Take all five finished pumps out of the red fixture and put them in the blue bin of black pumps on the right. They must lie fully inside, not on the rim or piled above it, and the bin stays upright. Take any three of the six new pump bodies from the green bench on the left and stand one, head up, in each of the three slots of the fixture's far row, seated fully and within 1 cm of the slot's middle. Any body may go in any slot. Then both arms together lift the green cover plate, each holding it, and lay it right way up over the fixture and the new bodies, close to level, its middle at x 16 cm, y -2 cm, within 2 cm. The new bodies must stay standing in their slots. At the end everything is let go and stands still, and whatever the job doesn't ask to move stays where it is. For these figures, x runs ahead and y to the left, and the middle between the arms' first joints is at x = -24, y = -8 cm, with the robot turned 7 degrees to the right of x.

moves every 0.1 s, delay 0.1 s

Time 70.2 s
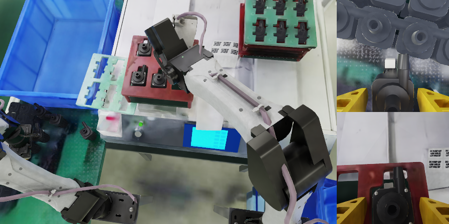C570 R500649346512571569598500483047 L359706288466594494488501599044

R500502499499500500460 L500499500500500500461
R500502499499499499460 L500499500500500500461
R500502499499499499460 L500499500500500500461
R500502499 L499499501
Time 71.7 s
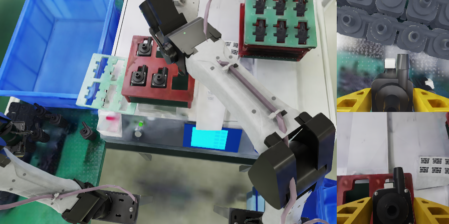C570 R501633345514574566598498482041 L360695288467594494490503599040

R504442474508501505490 L494433511505513508490
R503444475509501505490 L494443511504512507490
R516451475509503505490 L504451509503513506490
R528462475507504504490 L513456507502514505490
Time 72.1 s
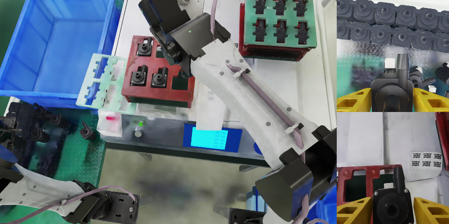C570 R503626339514575565598497481041 L362680288465594499501501600040

R535467476505505503490 L521458505502515505490
R539466479506506504490 L527462505502516505490
R542468480506507504490 L531466507502516505490
R541470479505507504490 L530467508502516505490
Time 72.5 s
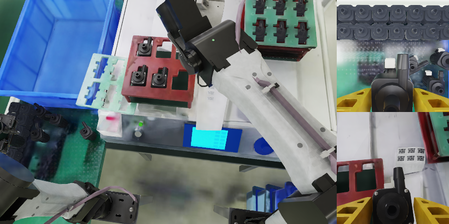C570 R513623332518575564597497476041 L368670287463593504514501599040

R540471479505506504490 L529467509503516506490
R539473478505505504490 L529466508503516506490
R538474478505505504490 L530468507503515505490
R537475478504504504490 L530468508503515505490
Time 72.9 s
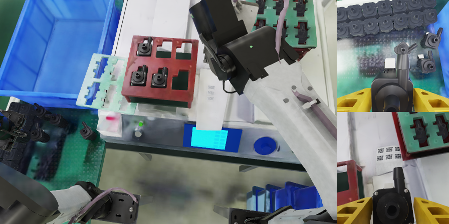C570 R528621327523575561594497467041 L377662288461591511529501596040

R537476478504504503490 L530468508503515506490
R536477478503503503490 L530469507503515505490
R535478478503502502490 L528465508505514506490
R534478478504502502490 L526462510506514507490
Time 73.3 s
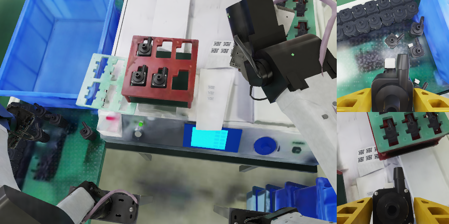C570 R542619321528576558591498459041 L387654290460590518543501590040

R534479478504501502490 L526457513507514507490
R521480483504499502490 L517465511506510506490
R521481483503500502490 L517464512507510506490
R525483480503501502490 L522463512507512506490
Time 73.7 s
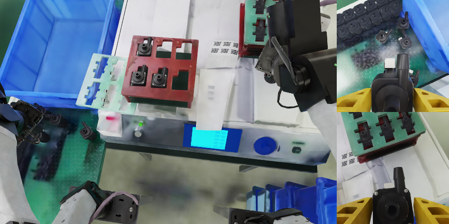C570 R553618317531577556588499453041 L395647291461589525554501584040

R532483477503502502490 L528460512508514506490
R532480474503502501490 L529458514509514506490
R531480474503502501490 L530460515508514506490
R529482474503502501490 L530463514508513505490
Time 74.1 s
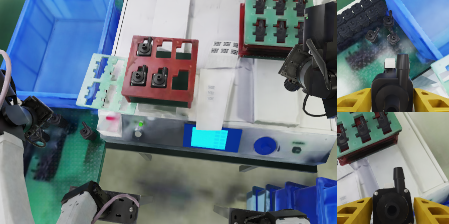C570 R565617310534579552584499446041 L404641293464588532567500575040

R528483473503503501490 L530464514507512504490
R527483472503503501490 L530464513508511504490
R526483472503503501490 L528465514508510504490
R525484470503504501490 L529469515507510503490
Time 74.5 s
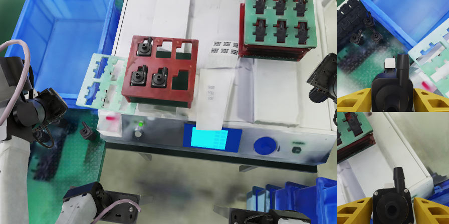C570 R578616302538580546578499438041 L416636297470587539579500561040

R523484469503504501490 L529472517506510503490
R521485469503504501490 L529476518505509502490
R520484468504505501490 L530477517504509502490
R519483467504505500490 L530476517504509502490
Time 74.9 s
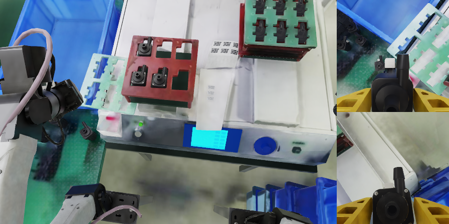C570 R588615293542582540570499429041 L427632302476587544588500548040

R518483468504505500490 L530474517506509502490
R517482467504505500490 L530474517506509501490
R516481466504506499490 L531474517506510501490
R514478467505506498490 L530474517506510501490
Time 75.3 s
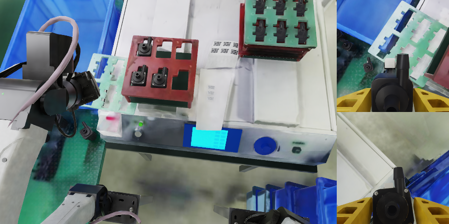C570 R598614281544584532560499420041 L438628307482587547594500535040

R513476467506506497490 L531475518506509501490
R512475466506506497490 L531477519505509500490
R512474467506506497490 L531478520504509500490
R513475468505506497490 L530480521504508500490
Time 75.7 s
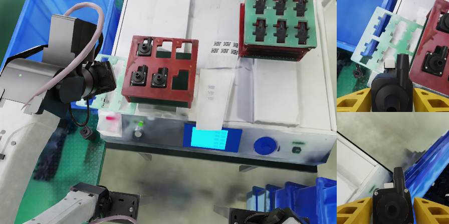C570 R605614268546586523547499412041 L448625313488586549597500522040

R514478469504506497490 L532481523503509500490
R515481471503506498490 L532482523503509499490
R515484471503506499490 L532483525502509499490
R516486471502506499490 L532485525502509499490
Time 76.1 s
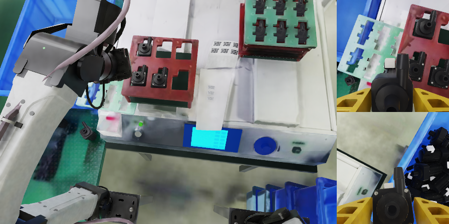C570 R611613255546588515533498406041 L458624320492587548599501513040

R516486471502505498490 L533486525502509498490
R513495475502504501490 L532487525501509498490
R511504479501503504490 L533487525500509498490
R509512482501503506490 L533487526500509498490
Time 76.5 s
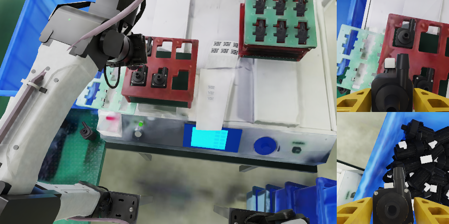C570 R618616243541591506519498402041 L467624329496589546600501505040

R508519487501502508490 L534488526500509498490
R507526490501502510490 L534488526501510499490
R507531492501502511490 L534488525501510499490
R508531494501502511490 L530493523501508498490
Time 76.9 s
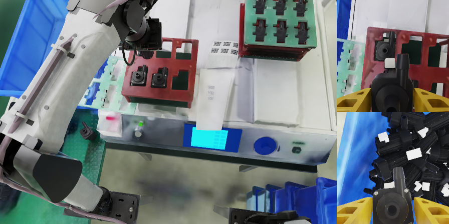C570 R621626236528596501512498401041 L476625337499591542600502497040

R507526496501501509490 L525497520502507498490
R506520499502501507490 L520499516502505498490
R505515500502500505490 L518497514502505498490
R504508501502500502490 L516492511503504498490
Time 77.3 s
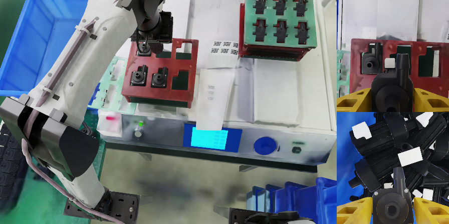C570 R622637233513599499507498400041 L481628343501592539600502492040

R504504502502500500490 L513494507503503498490
R503501502503499499490 L510496504503503499490
R503499502503499499490 L509498503502502499490
R502499503503499499490 L508501502
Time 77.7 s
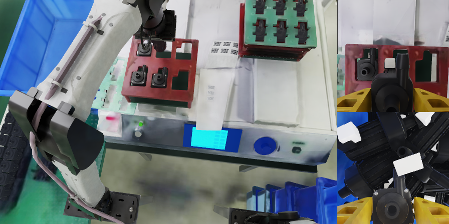C570 R623641232509600498506498400041 L483630346502592539600502491040

R502499504503499499490 L507504501
R502498505503499499490 L507506500500502500490
R503497505503499498490 L506504499
R503497505503499498490 L506502500
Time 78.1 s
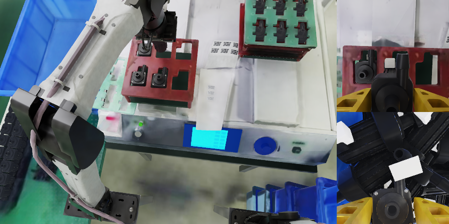C570 R623643232506600498505497400041 L483631346502592539600502491040

R503496504503499498490 L507502500
R502496504503499498490 L507501500
R502494505503499497490 L506500500
R502493505503499496490 L506500500
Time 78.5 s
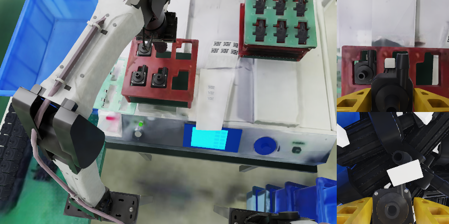C570 R623644231504600498505497400041 L483632346502592539600502490040

R502493505503499496490 L506499500
R501493505503498497490 L506499500
R501492505503498497490 L506499500
R501492505503498497490 L506499500
R502492505503499497490 L506499499
R502492505503499497490 L506499500
R502492505503498497490 L506499499
R502492506503498496490 L505499499
R502491505503499496490 L505499499
R501491505503498496490 L505499500
R501491506503498496490 L505499500
R501491506503498496490 L505499500
R501491505503499496490 L505499499
R501491505503498496490 L505498499
R501491505503498496490 L504499499
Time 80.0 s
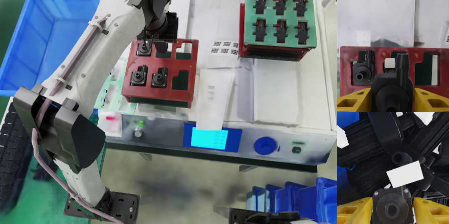C570 R623644231504600498505497400041 L484632346502592539599502490040

R501491506503498496490 L503499500
R501491506503498496490 L502499500
R501491505503499496490 L502499500
R501491505503499496490 L502499500
R501491506503498496490 L502499500
R501491505503498496490 L502499500
R501491505503498496490 L502499500
R502491505503499496522 L504501500
R501491505503499496522 L505504499499500500490
R501491505503498496519 L504506499
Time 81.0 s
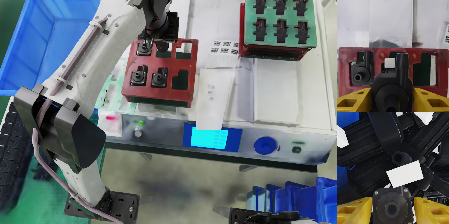C570 R623644231504600498505497400051 L485632347503592540599502489040

R502491505503498496500 L503508500498499500490
R501491506503498496500 L502509500498499500490
R501491505503498496500 L501509500497499501490
R501491505503499496500 L501507500
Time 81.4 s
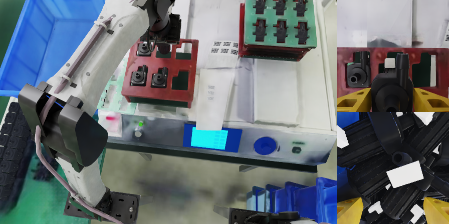C570 R623644231504600498505497400061 L486635347502593538599502489040

R501491505503499496500 L501507500
R501491505503499496500 L501505500498499500490
R501491505503498496500 L501506500
R501491506503498497500 L501506500
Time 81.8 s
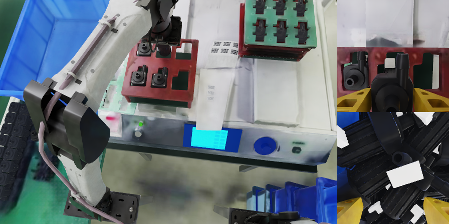C570 R623644231504600498505498400061 L486637347501593536599503488040

R501492505502498497500 L500506499
R502491505502499496500 L499507499
R502491505502499496500 L499505498
R502491505502499496500 L498504498501499498490
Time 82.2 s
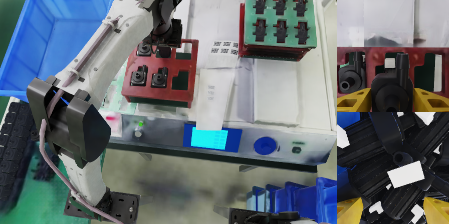C570 R623644232504600498505498400061 L486640347501594535599503488040

R502491505502498496500 L497503499502499497490
R502491505502498496500 L496501497501498497490
R502492504502499497500 L497495497502499497490
R501492504502499497500 L498491498503499496490
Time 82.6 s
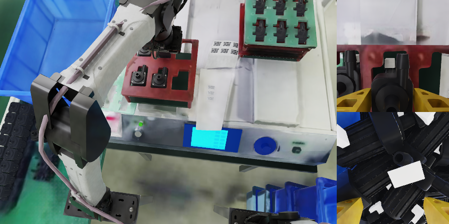C570 R623644232504600498505498400061 L486646346500594533599504488040

R502492504502499496500 L497491498503499496490
R502492504502499496500 L497490498503499495490
R501492504502499497500 L497487498504499495490
R501492504502499497500 L497487498504499496490
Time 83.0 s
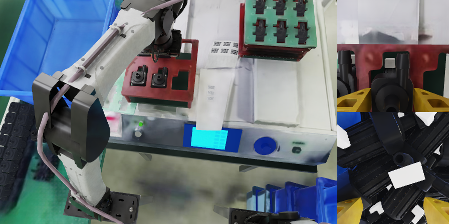C570 R624644232505600498505498400061 L485650346501595533599503488040

R501492503502499497500 L497488498504499496490
R501492503502499497500 L497489498503499496490
R501492504502499497500 L496491498503499496490
R501492504502499497500 L496493498502499497490
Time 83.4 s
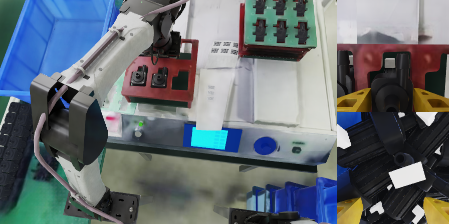C570 R624644232505600499505498400061 L485651346502594534599502488040

R501492504502499497500 L496496498500499498490
R501492503501499497500 L496499498
R501492503501499497500 L496502498
R501492503501499497500 L496504498498499499490
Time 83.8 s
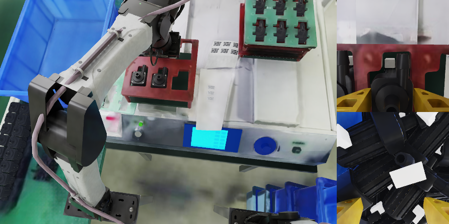C570 R624644232505600499505499400061 L485651346504594535599500489040

R501492502501499497500 L496504498
R501492502501499497500 L496504498
R501492502501499497500 L496503498
R501493502501499497500 L496503498
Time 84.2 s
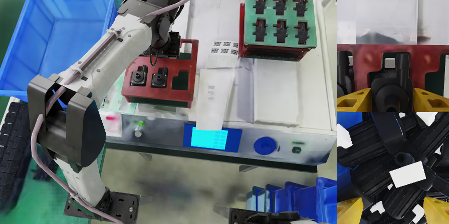C570 R624644232505600499505499400061 L485651346504594535599500489040

R501493502501499497500 L496503498
R501494502 L496503498
R501495502 L496503498
R501496502 L496503498
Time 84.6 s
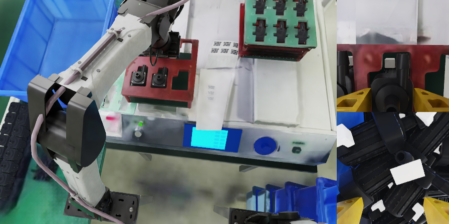C570 R624643232506600499505499400061 L485651346504594535599500489040

R501496501 L496503498
R501497501 L496503498
R502497501 L496503498
R501497501 L496503498
R501497501 L496503498
R501497501 L497503498
R501497501 L497503498
R501497501 L496503498
R501497501 L497503498
R501498500 L497503498
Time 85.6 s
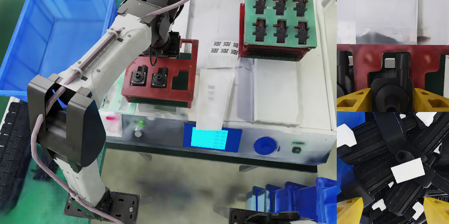C570 R624642232507600500505499400061 L485651346504594535599500489040

R502498500 L497503498
R502499500 L496503498
R502499500 L496503498
R502499500 L497503498
R502499501 L497503498
R502499500 L497503498
R501499500 L497503498
R500488500500499495500 L497503498499499500514
R498478500501499491500 L497503498499499500509
R496465500501500484500 L497503498499499500507
R495459500501500481500 L493504498499498502500
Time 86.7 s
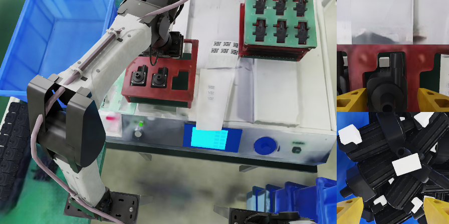C570 R623638232513599500505500400061 L487651346507594534599497488049

R496472500501500487500 L493504498499498502500
R494475503501499488500 L495486499502498501500
R493474507501497487500 L496468500505498499500
R487475520502493486500 L495455494505498499500
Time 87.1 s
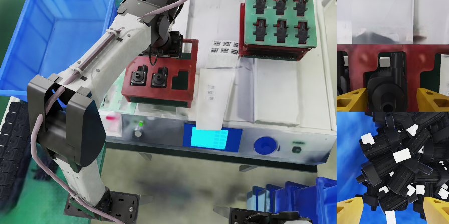C570 R622627233532595502506500400061 L486651346507594534599497488048

R482481530502489488500 L495443491507498498500
R481493533501489493500 L497433494510498497500
R482503534501489498500 L490441490511497497500
R482507535500490499500 L483456485509497498500
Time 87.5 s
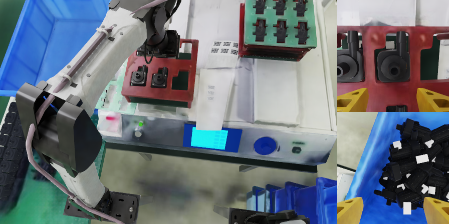C570 R616618242546588510521501402061 L484642341505595531599498488048

R483508534500491500500 L476472480506496500500
R483508533500491499500 L468484479504495501500
R484507533500492498500 L465490480504495501500
R483508532499492499500 L465489483506496501500
